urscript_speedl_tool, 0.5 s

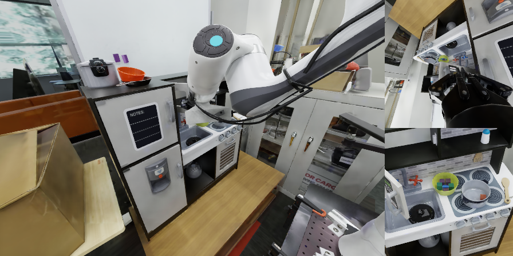R 6 210 542, -9 67 74, -99 -1 -12, 10. Camera 479, -3 48 88, 100 5 0

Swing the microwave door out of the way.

speedl(in_tool([-0.001, 0.000, 0.001, 0.00, 0.00, 0.00]), a=5)
rq_move(226)
